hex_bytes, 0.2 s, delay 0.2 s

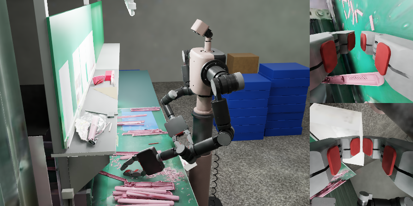R 234 1012 1782, 40 65 -65, 87 -48 6, 9. L -187 1008 1553, -79 52 31, 45 85 -27, 22. Camera 1027, 0 34 94, 100 0 0

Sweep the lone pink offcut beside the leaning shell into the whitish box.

800800800800800800EAB8427EE80C814882847CA4
